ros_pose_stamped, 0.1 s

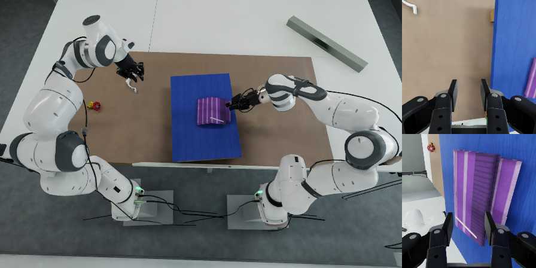R 414 -152 166, -10 86 -51, 5 -50 -86, 44. L 485 315 292, 0 -26 -97, 8 -96 26, 34. Camera -197 -1 1182, 40 0 -92, 2 -100 1
right_pose: {position: {x: 0.4136, y: -0.1515, z: 0.1655}, orientation: {x: -0.867, y: -0.047, z: 0.029, w: 0.495}}
right_gripper: {position: 0.0439}
left_pose: {position: {x: 0.4847, y: 0.3145, z: 0.2917}, orientation: {x: 0.991, y: 0.041, z: -0.004, w: 0.131}}
left_gripper: {position: 0.0336}

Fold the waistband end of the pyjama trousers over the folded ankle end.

right_pose: {position: {x: 0.4149, y: -0.1607, z: 0.1809}, orientation: {x: -0.882, y: -0.048, z: 0.026, w: 0.468}}
right_gripper: {position: 0.0440}
